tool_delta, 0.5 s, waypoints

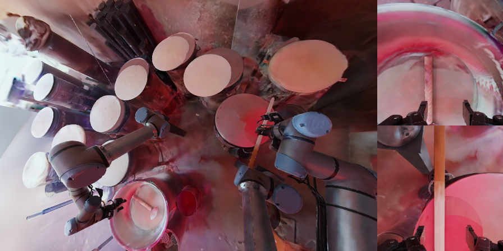R 276 683 66, 0 100 0, -92 0 40, 61. L -738 807 -449, 16 98 -8, 40 0 92, 53. Camera 1595, -23 95 20, 97 24 0

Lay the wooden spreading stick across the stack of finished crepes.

R506492509501499499499 L500500500500500500499
